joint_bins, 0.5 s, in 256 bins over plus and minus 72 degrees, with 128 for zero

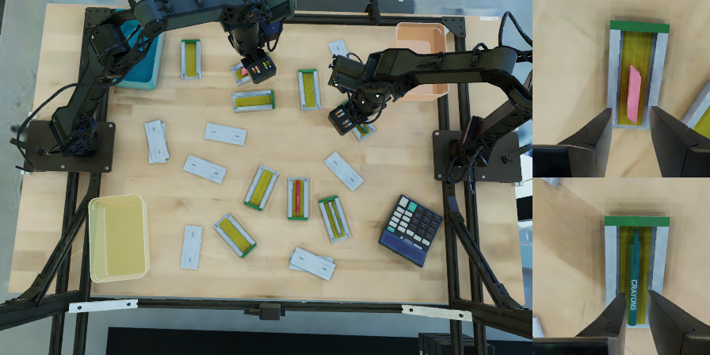R joints -19 95 52 -46 1 34, 92 -214 49, 1 0 -100, 58 -82 1, 13. L joints 31 132 109 -66 0 0, 222 68 65, 1 -1 -100, -87 -49 0, 25. Camera -246 18 1004, 18 0 -98, 2 -100 1

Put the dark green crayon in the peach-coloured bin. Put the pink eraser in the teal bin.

128 129 126 131 128 129 39 128 128 126 129 128 128 76
